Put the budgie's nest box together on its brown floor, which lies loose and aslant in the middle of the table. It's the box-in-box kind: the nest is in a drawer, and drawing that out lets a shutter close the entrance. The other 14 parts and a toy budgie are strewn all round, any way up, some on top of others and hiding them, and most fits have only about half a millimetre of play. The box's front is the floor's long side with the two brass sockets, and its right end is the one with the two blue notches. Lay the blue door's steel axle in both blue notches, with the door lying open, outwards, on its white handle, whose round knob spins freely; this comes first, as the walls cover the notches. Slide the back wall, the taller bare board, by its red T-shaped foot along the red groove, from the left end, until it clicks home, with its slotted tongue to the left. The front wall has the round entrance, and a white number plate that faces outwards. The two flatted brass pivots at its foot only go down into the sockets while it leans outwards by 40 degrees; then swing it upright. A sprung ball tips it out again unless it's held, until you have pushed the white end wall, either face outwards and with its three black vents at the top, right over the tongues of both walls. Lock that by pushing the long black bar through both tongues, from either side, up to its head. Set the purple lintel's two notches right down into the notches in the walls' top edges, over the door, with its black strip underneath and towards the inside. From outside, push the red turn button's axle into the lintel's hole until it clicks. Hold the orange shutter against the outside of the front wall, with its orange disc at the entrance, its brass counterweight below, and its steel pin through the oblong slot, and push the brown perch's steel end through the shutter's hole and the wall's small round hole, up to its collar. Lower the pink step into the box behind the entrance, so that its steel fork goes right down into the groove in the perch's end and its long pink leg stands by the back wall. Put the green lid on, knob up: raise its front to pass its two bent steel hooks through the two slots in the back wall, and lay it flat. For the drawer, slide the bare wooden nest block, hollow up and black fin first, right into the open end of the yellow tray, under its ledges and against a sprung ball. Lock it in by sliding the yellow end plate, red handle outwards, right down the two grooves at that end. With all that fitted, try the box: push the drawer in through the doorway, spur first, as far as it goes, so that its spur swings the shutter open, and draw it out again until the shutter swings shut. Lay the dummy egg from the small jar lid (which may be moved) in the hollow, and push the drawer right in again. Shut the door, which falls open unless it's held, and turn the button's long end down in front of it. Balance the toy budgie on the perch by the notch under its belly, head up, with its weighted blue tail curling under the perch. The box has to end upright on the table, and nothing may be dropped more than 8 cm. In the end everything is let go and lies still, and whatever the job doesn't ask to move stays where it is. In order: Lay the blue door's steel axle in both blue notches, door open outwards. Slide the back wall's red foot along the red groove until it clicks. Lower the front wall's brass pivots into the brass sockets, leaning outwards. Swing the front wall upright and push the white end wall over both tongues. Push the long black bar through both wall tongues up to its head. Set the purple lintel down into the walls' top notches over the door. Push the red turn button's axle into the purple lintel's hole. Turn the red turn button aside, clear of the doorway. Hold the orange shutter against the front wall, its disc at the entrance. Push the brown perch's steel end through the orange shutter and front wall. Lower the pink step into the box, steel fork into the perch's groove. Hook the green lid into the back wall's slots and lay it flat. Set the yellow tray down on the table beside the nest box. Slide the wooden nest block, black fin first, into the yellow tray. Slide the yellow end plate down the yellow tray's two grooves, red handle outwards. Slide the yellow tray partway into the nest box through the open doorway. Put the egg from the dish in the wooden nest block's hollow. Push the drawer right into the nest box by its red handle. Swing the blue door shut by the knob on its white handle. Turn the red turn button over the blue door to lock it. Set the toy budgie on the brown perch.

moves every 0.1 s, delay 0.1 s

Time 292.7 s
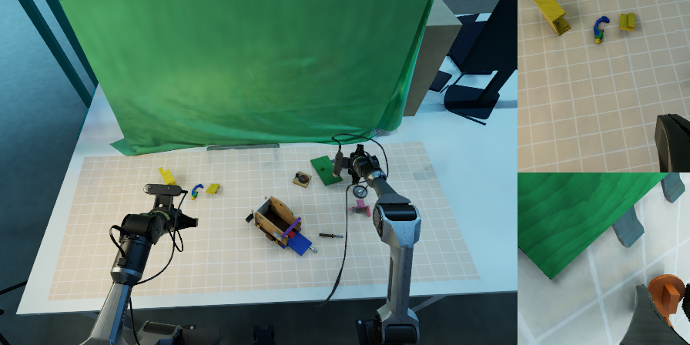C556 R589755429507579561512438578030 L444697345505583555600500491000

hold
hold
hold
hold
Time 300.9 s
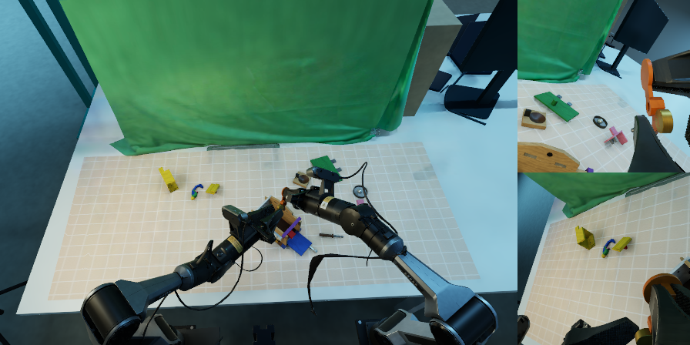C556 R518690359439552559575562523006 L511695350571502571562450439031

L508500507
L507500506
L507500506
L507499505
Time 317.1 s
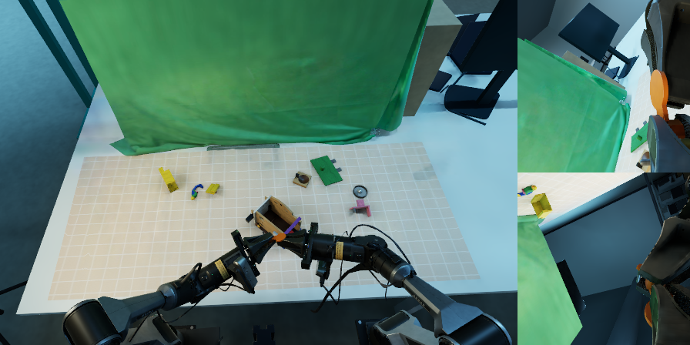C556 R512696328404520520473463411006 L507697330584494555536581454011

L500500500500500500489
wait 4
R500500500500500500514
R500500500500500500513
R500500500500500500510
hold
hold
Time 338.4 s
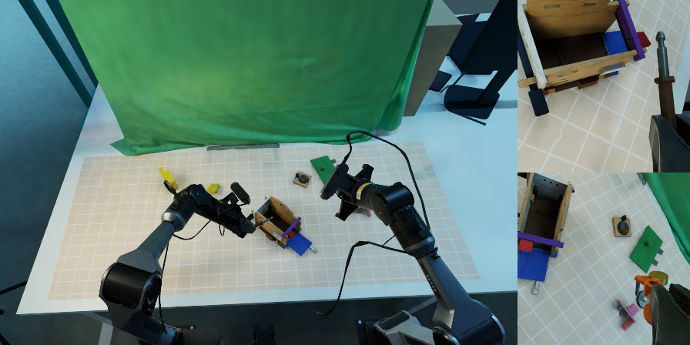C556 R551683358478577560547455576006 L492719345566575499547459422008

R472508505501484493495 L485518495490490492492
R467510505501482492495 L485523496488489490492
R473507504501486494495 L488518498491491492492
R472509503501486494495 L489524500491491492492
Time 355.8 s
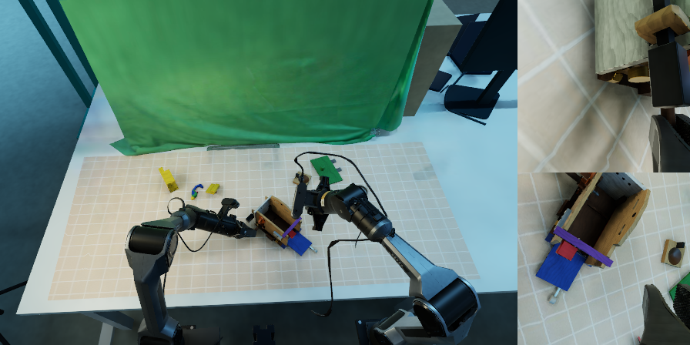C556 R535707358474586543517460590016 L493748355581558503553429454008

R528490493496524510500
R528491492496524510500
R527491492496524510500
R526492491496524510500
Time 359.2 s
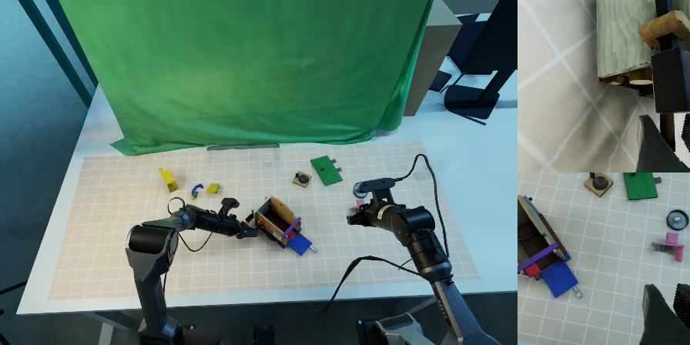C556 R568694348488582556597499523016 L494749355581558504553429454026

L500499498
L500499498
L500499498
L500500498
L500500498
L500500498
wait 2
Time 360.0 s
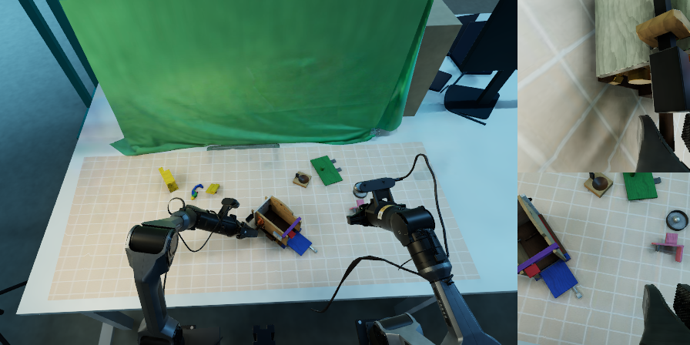C556 R568694348488582556597499523016 L494748355582558504553429454026

hold
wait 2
R504508508498500499512 L492494501
R509516517496501498512 L485489501500499501500
R513524524495501498506 L480485501
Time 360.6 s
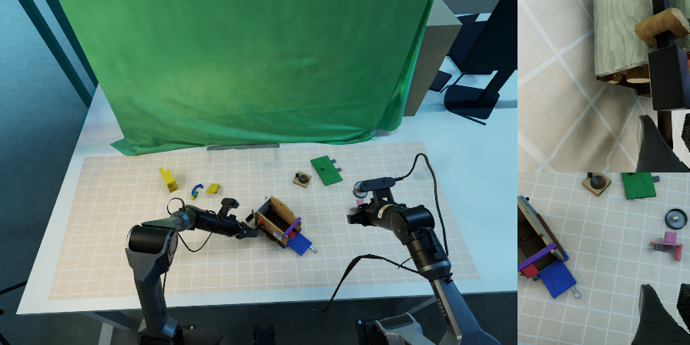C556 R569694348489583555597499522022 L493748355582557503552428454026

R514527527496500499500 L479484500
R513527527497500499500 L481485499500500502500
R515530525496500499500 L482484497500500505500
R516532524495500499500 L483483496501501507500
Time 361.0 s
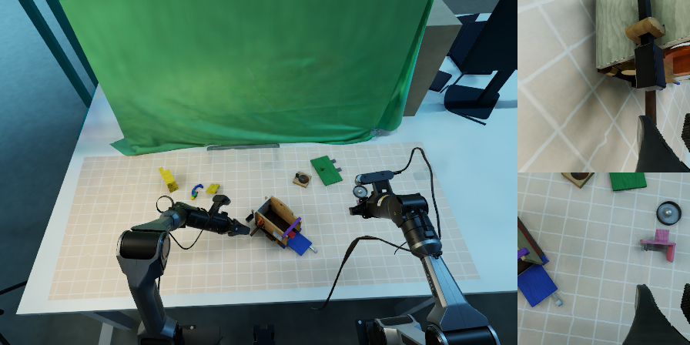C556 R574703356493587549598497520028 L487743355582557505553428455026

R518534523495500500500 L483482495500501508500
R512525516 L487487496500501506500
R513525515498500500500 L485486496501500509500
R514529514497501500500 L482483495502499512500
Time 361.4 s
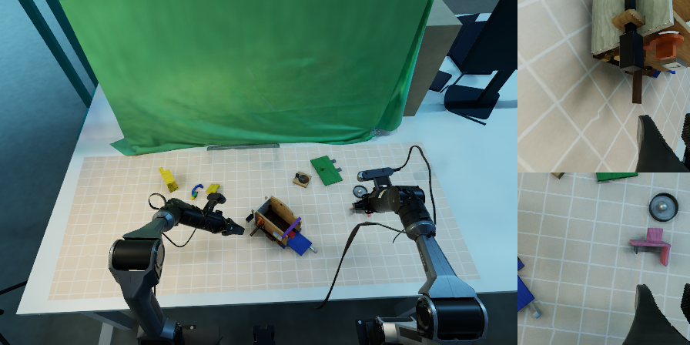C556 R580714364495590543598497518028 L482738353578563504557432455026

R518535516496502500500 L479480494502499515500
R513527512 L483485497502499512500
R513528510498501501500 L481485498502497513500
R515531510498501501500 L480484498503496514500
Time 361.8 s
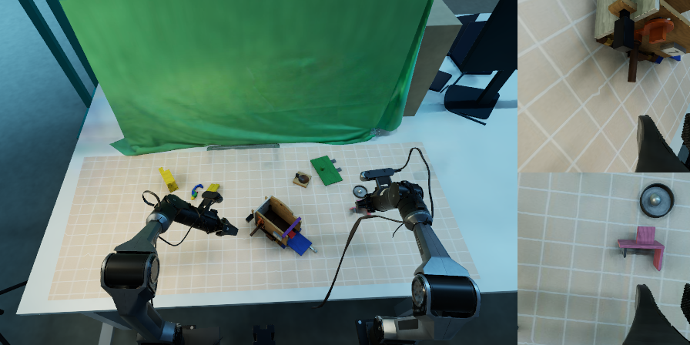C556 R586724368496592539599497516028 L477733350569572504566440455026

R518537511497501500500 L477481498504495516500
R512526508 L483486500503496512500
R510527507499500500500 L480483500505494513500
R511531507499501501500 L475479500507492516500
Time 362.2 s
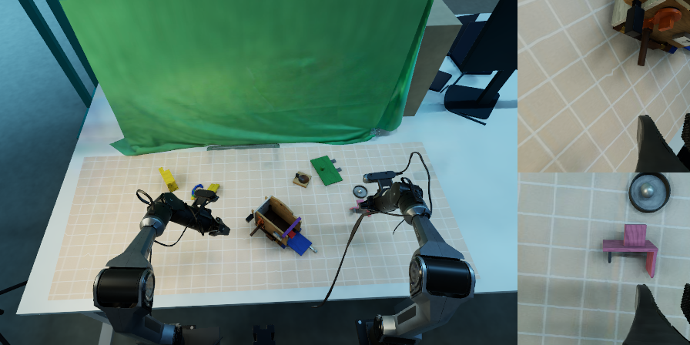C556 R591734372497594535599497514028 L471728348558581508575450457026

R509527505 L479480501507493514500
R505525504 L475477503509490515500
R503523505500500500500 L472473504510488516500
R501516504 L468467505513485517500
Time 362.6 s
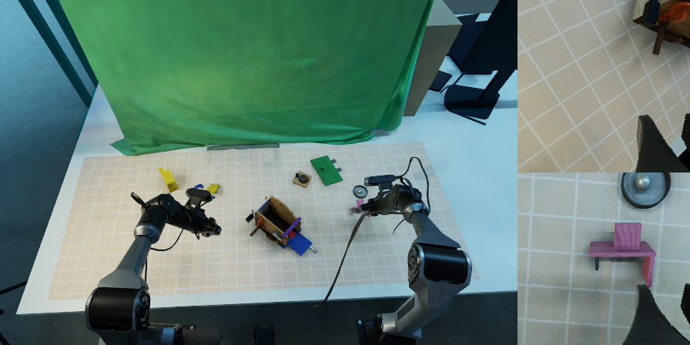C556 R594742373497594533599498513028 L464722346544588516585465461026

R500509502 L466463506515483516500
R499503500 L476473506512488511500
L477472506512488509500
L478471507513488508500
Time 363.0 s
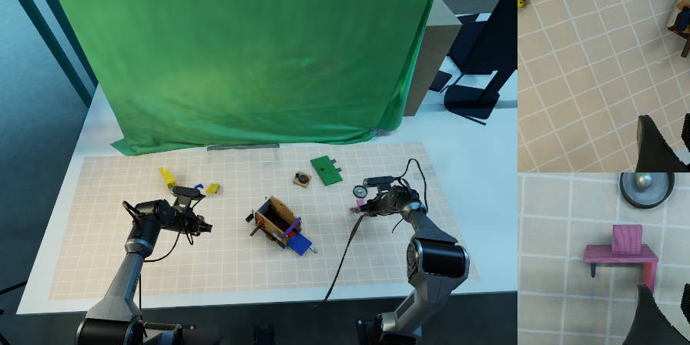C556 R594745374497594533599498513028 L455713345526592530594482471026

R499501499 L480471507513489507500
L482472507513489506500
L485475507512491505500
L486476508512492504500
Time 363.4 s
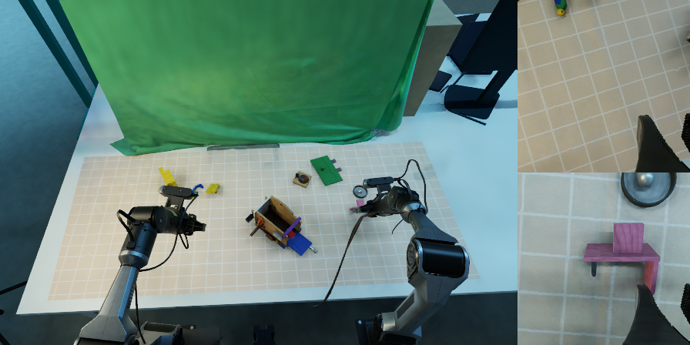C556 R594746374497594533599498513028 L450707344517591539597491479026

L488477508511493503500
L492480509510495502500
L493482508509495502500
L494483508509496501500
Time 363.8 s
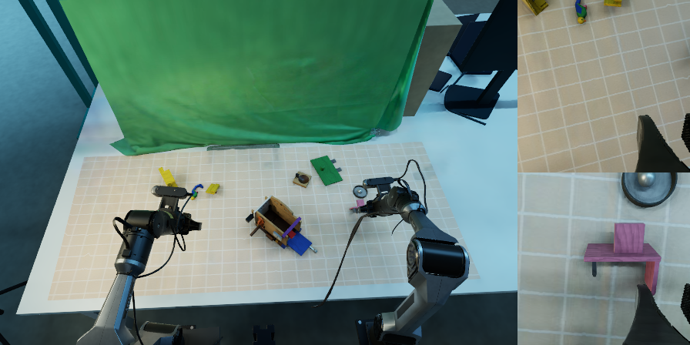C556 R594746374497594533599498513028 L447703344510588546599496486026

L493482508509496501500
L493482508509496501500
L493482508509495502500
L494483508509496501500
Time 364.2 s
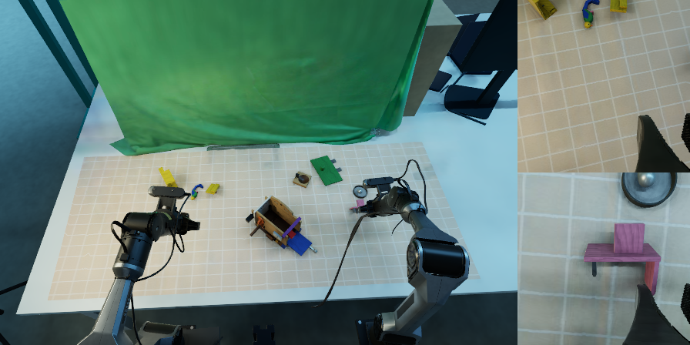C556 R594746374497594533599498513028 L445701343508587549599498488026

L496486508508497501500
L498487508507498500500
L498489508506499500500
L498489508506499500500
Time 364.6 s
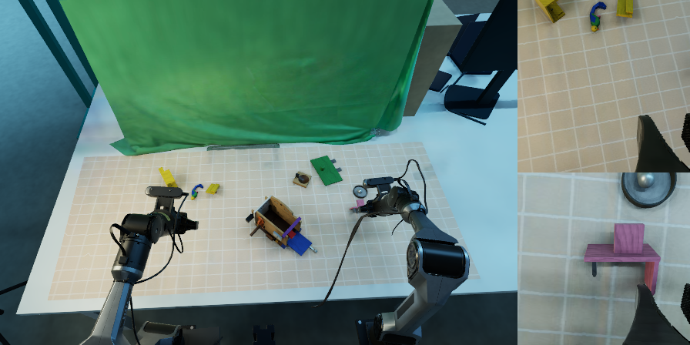C556 R594746374497594534599498513028 L444700343506586551600499490026

L498489508506499500500
L499491507505499500500
L499494504503499501500
L499497502
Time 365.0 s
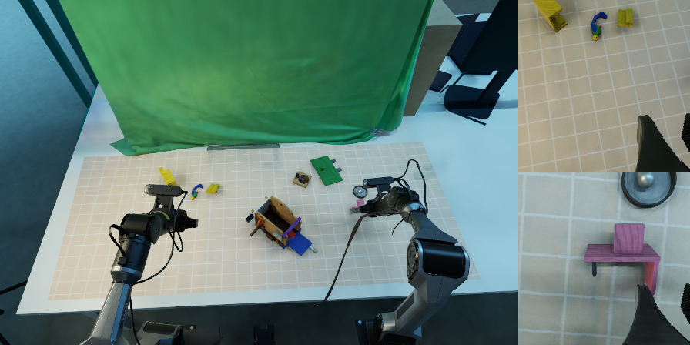C556 R594746374497594534599498513028 L444697345506584554600499491026

hold
hold
hold
hold
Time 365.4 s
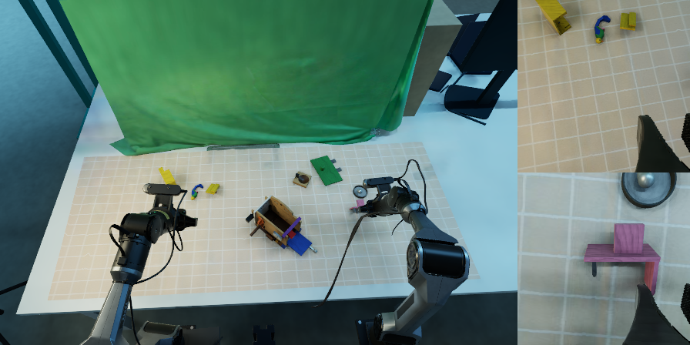C556 R594746374497594534599498513028 L444697345505583555600500492026

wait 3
R499508502
R497515505499501499500
R497520507
R497521506
R497516505
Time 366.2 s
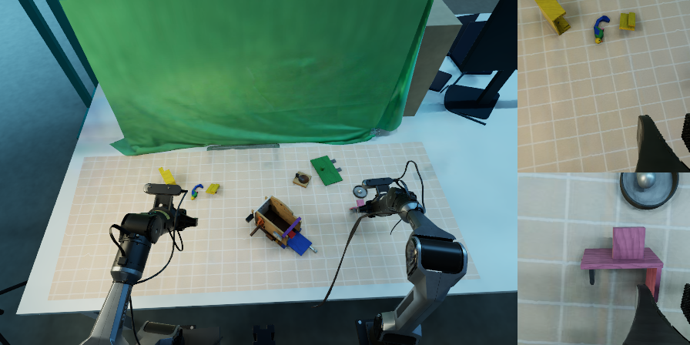C556 R594749375498594534599498512028 L444697345505583555600500492026

R498514504
R498513504
R497513504
R497511503
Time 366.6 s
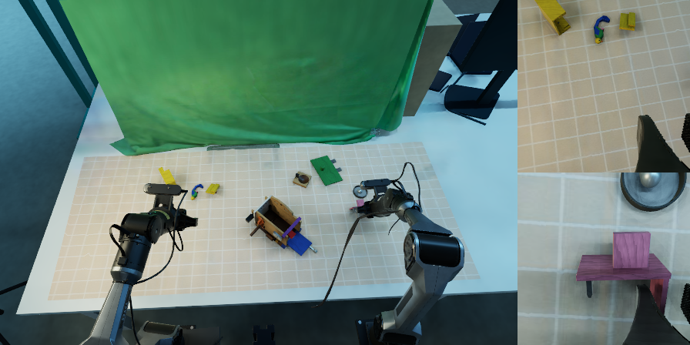C556 R594752376498594534599497512028 L444697345505583555600500492026

R497511503
R497511504
R497510503
R497507502
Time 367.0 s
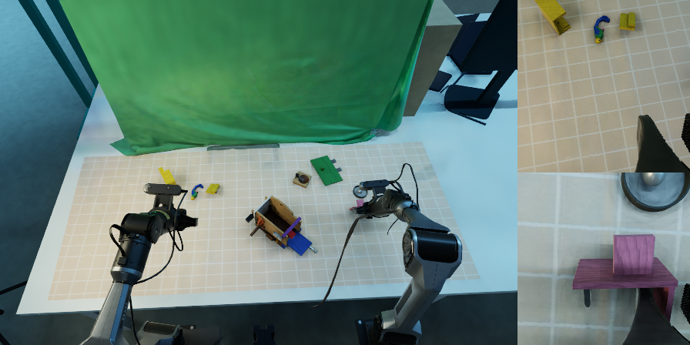C556 R594755377499594533599497512028 L444697345505583555600500492026

R497505502
R497504502
R497504501
R497503501
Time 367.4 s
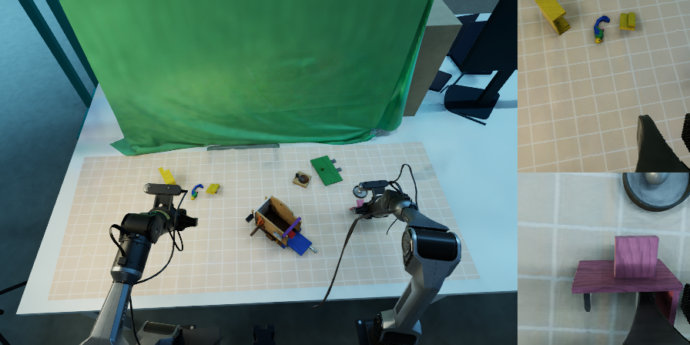C556 R594756377499594533599497512028 L444697345505583555600500492026

R498501501
hold
hold
hold
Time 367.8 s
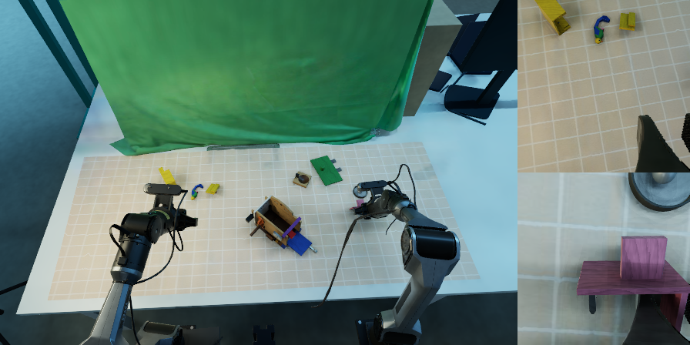C556 R593757377499594533599497513028 L444697345505583555600500492026

hold
R500499501501500501473
R500500501501500500473
R501500500500500500487
hold
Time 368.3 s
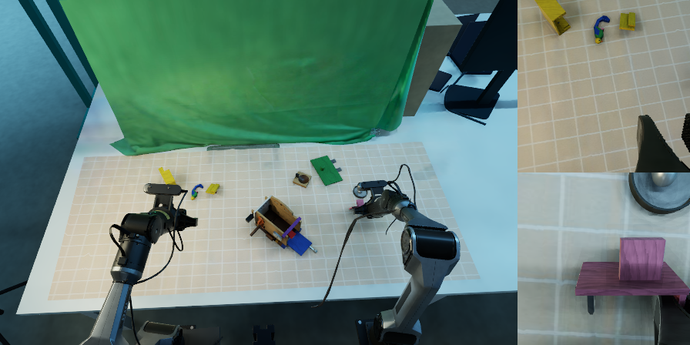C556 R593757378498594533599498512004 L444697345505583555600500492026

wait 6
R500491500 L509501502500504498500
R501482501500500501497 L519502503500507496500
R499472503502499500498 L532503506500512493500
R498465506504498499498 L543503508501516490500
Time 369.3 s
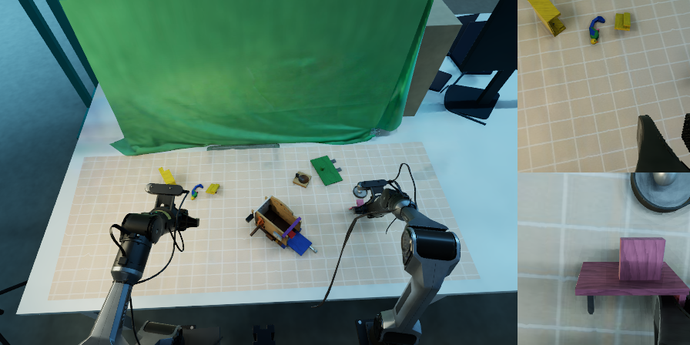C556 R593756377498595532599498513004 L445697345506583555599499490026

R493465512508496496497 L548502509501518488500
R488468516511494494498 L550501509502518488500
R488475514510495494498 L539501507502514490500
R485476517513494494498 L539499507502513490500
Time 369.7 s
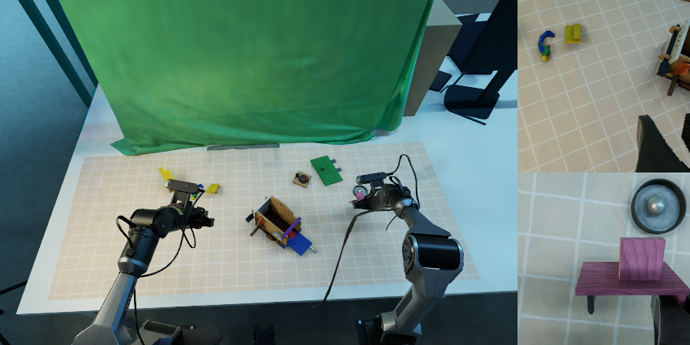C556 R590746380499592538598493518004 L460698348527581552595488470026

R481476519515493494497 L542499506502513489500
R482480517514493495498 L538499506502512490500
R479481516514493496497 L540498506503511489500
R475480515515492496497 L543497507503512488500
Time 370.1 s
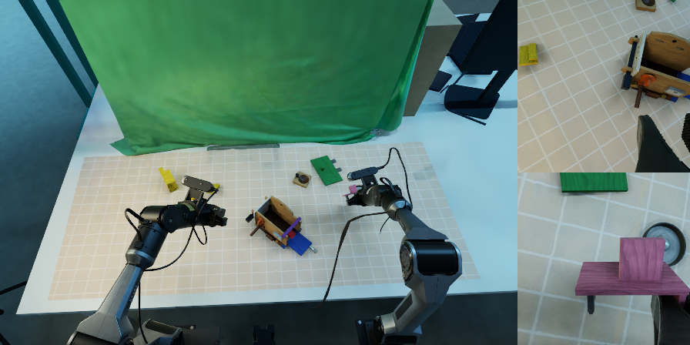C556 R584740385501587550595484526004 L472698350542576549588479457026

R476481513514492497498 L540498506503511489500
R472479512515491498498 L542499507503510489500
R469479511516490499498 L544499508504509488500
R470480510515491499498 L540499508504508489500
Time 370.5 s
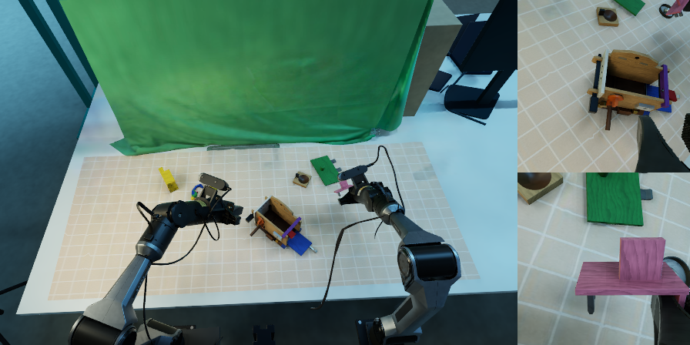C556 R576736388498579561591477533004 L485697352556569546579472446026

R466479508515490500498 L536502509503506490500
R463478507515488501498 L534505509502505492500
R466479505513489502497 L528506508502503494500
R464479502513489503498 L522507508501502496500
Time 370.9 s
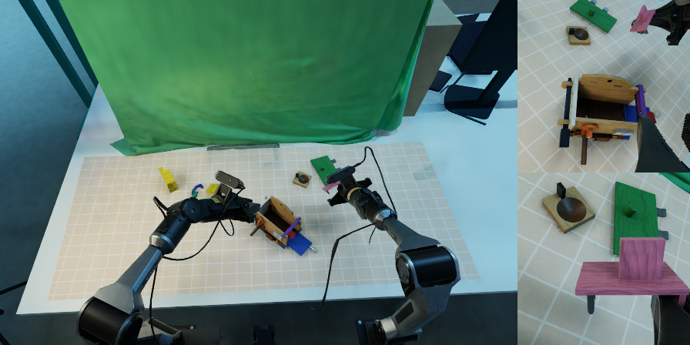C556 R565732390490570571587471541004 L496698355566562543572466439026

R461479499514488503498 L518508508501501497500
R463480498513488504497 L514508507
R462480496512488504497 L509505505
R461479494512487505498 L505502503
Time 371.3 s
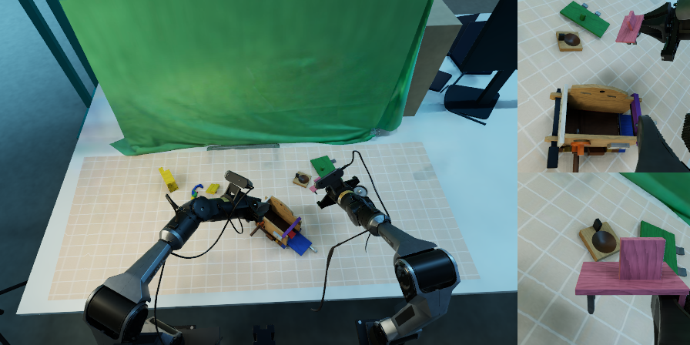C556 R554728389479561576581467548004 L502701357568560543570465437026

R462480492511487505497 L503501502
R460480489511487506497 L502501502
R459480486510486507498 L502501502
R461481485509487507497 L502501502
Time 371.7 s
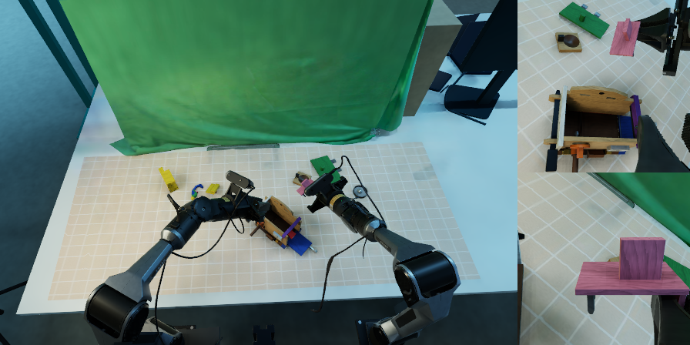C556 R544724387468554578575465556004 L502701357568559543570466437026

R461481482509486508497 L501501502
R460481480509486508497
R462482479508486508498
R466483479507487508498
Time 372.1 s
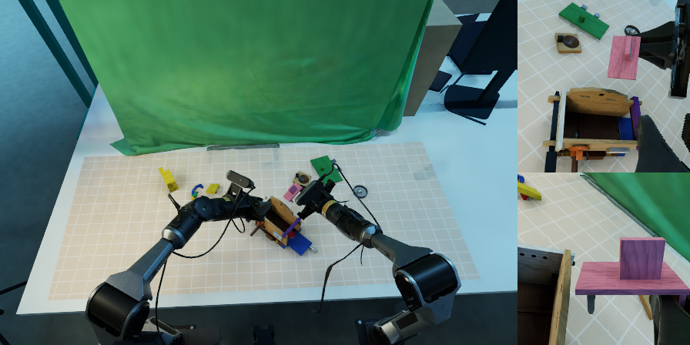C556 R530720380451544575567464565004 L503701357568559543570465437026

R472485481505489507498
R476486483504491507498
R480487485504492506498
R486489489503495505498
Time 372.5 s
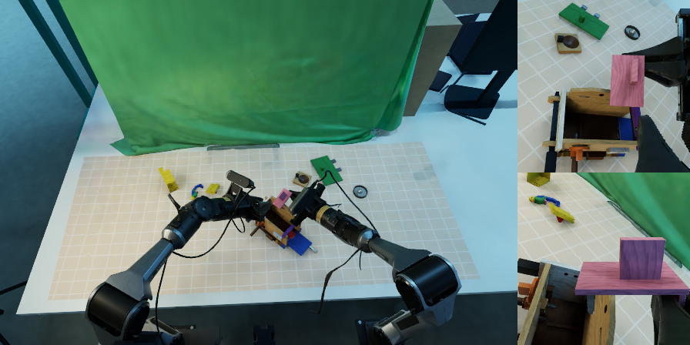C556 R522718374440538570561465571004 L503701357568559543570465437026

R489490491503496505498
R490491492502496504498
R491491492502496504498
R491491491502496504498
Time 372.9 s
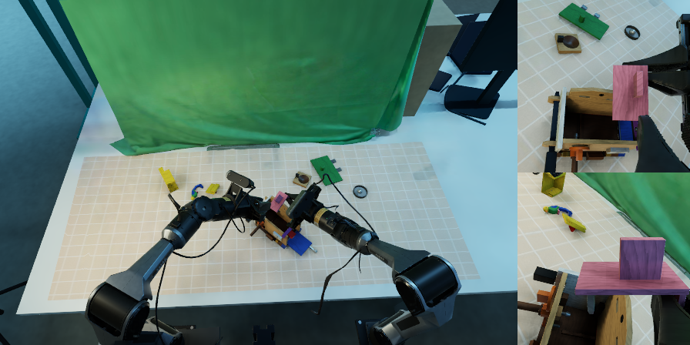C556 R518717372436536568558465573004 L503701357568559543570465437026

R491490491502496504498
R491490491502496505498
R492491493502497504498
R495492495501498504498
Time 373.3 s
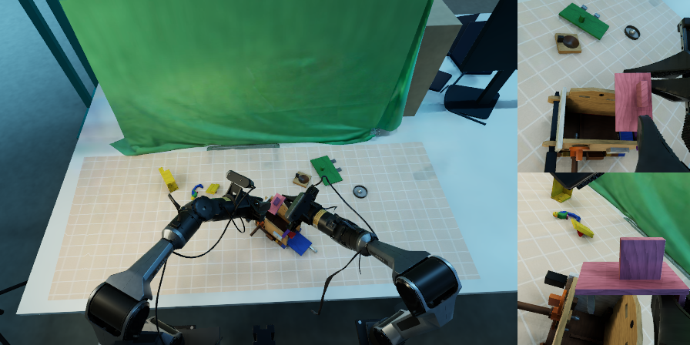C556 R516716369433535566556465575004 L503701357568559543570465437026

R497493497501499503498
R498493497501500503498
R498493498501500503498
R498493498501500503498
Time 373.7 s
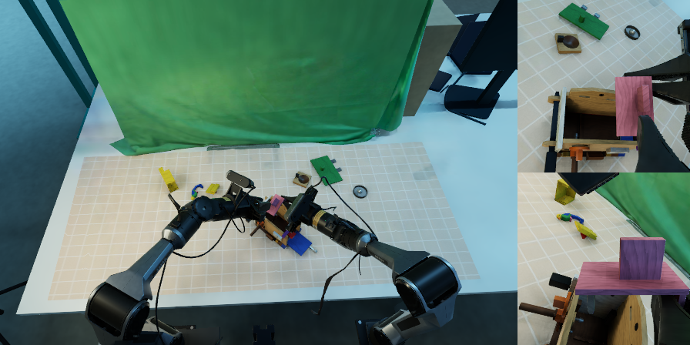C556 R516716369432534565555465576004 L503701357568559543570465437026

R499494499
R499496499
R500498500
hold
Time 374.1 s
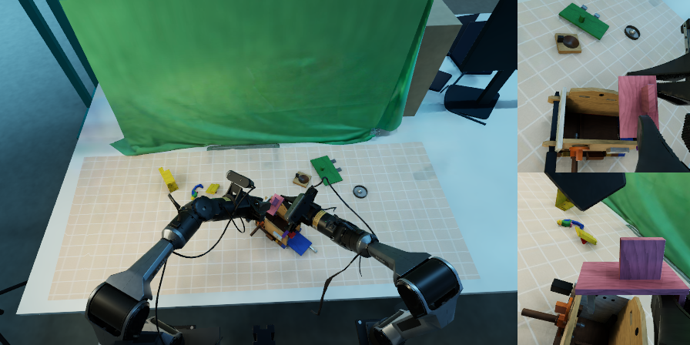C556 R515714368432532565556466575004 L503701357568559543570465437026

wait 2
L505505502
L508509505
L509509505
L510508504
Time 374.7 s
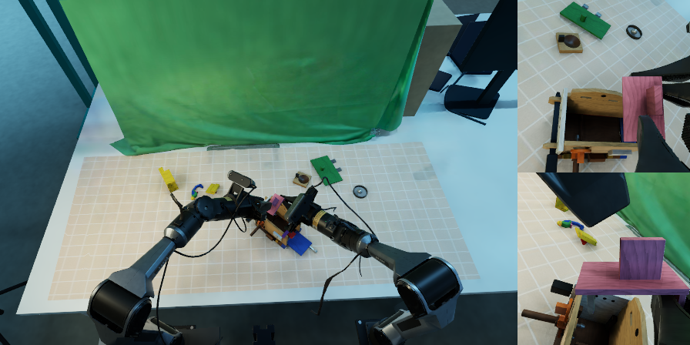C556 R515714368431532565556466575004 L504703358568559543570465438026

L509505503
L509505503
L508504503
L508504503
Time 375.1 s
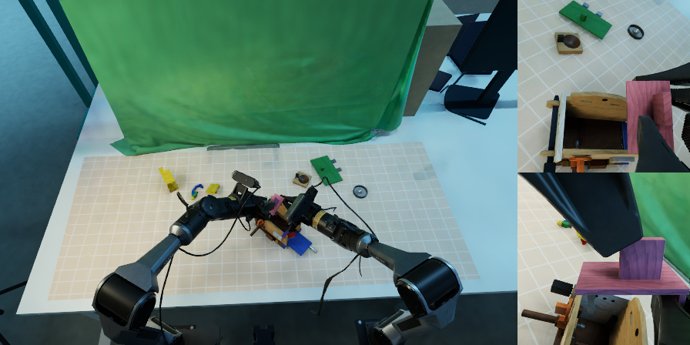C556 R515714368431532565556466575004 L506706360568559543570465438026

L508504502
L507503501
L505501500
L503500499
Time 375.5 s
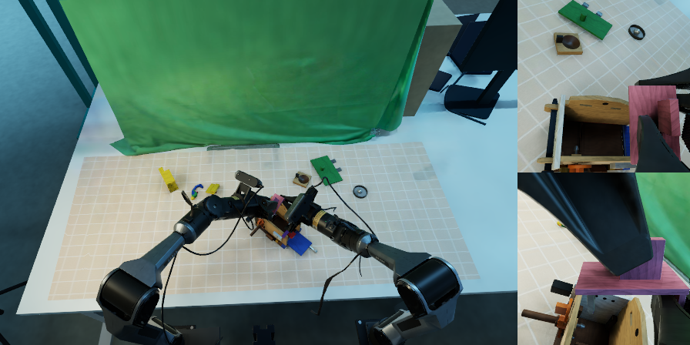C556 R515714368431532565556466575004 L508707361568559543570465438026

L503499499
L502499499
L502500499
hold
hold
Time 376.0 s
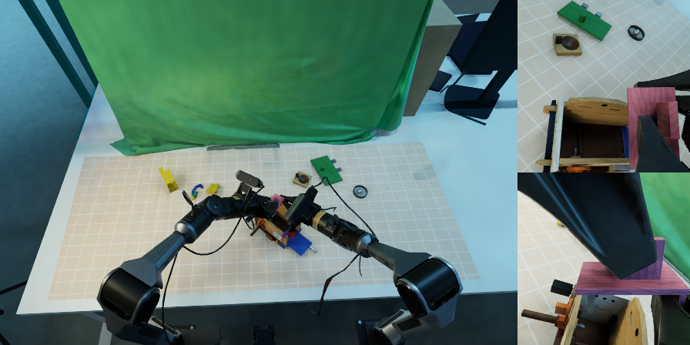C556 R515714368431532565556466575004 L508707361568559543570465438026

hold
hold
L500500500500501500474
L500500499501501500474
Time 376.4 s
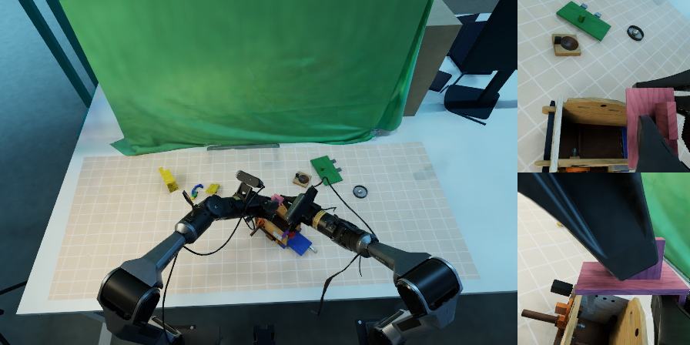C556 R515714368431532565556466575004 L508707361568559543570465437019

L500500499500501500488
L499500500500500500495
L499500500500500500495
L499500500500500500495
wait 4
R500500500500500500514
R500500500500500500513
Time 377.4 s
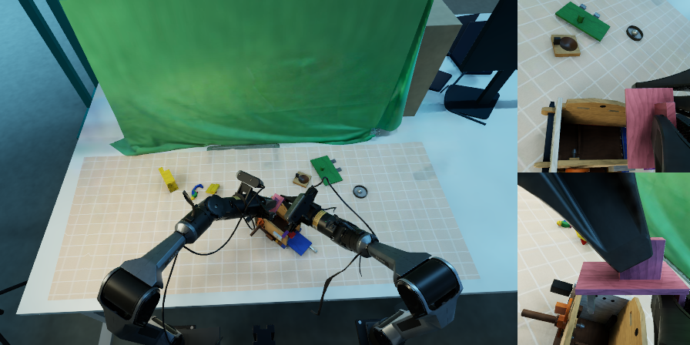C556 R515714368431532565556466575004 L509707361569559543569465437006

R500500500500500500509
hold
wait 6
R506497494
R513494489
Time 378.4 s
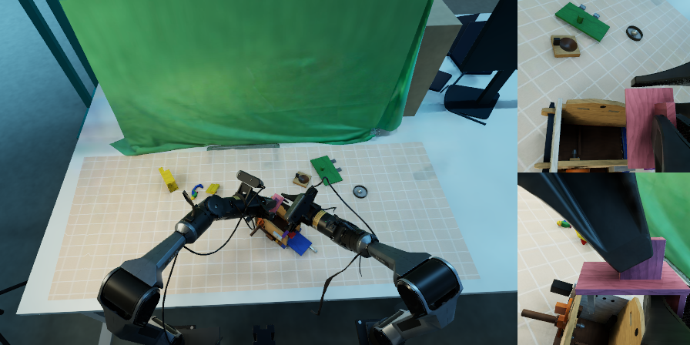C556 R515714368431532566556466575016 L509707361569559543569465436006

R517492484501500500500
R519493483
R517494485
R515494487501501499500
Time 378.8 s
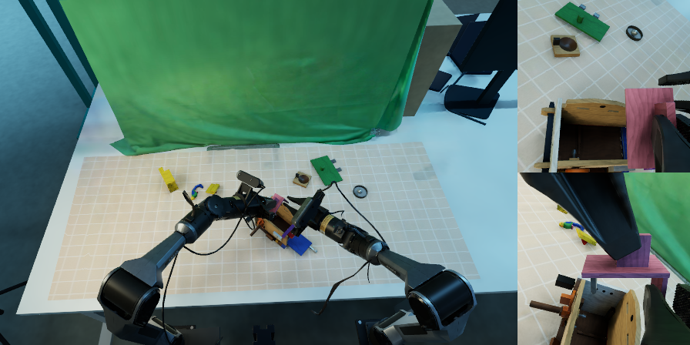C556 R520711363431530566556465575016 L509707361569559543569465437006

R515494487
R516494486500502499500
R521496479500503497500 L503502499500502503495
R524497471500503495500 L506503498499504505495
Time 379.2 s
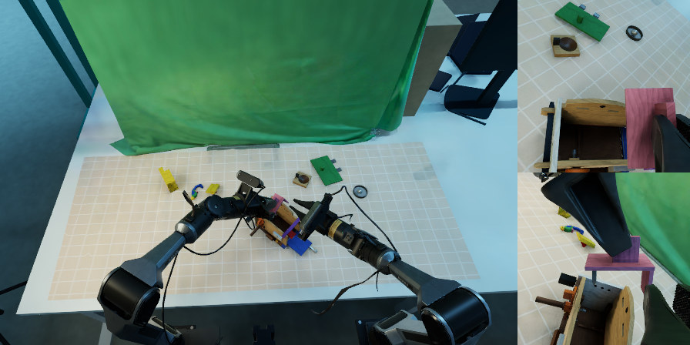C556 R523707359431528566557464574016 L509707361569559543569465437006

R518507465498502490500 L508505499499506508495
R510516462496500486500 L509507499499507511495
R505519470496500486500 L507507499499505509495
R503523471496499483500 L504508501499504510495
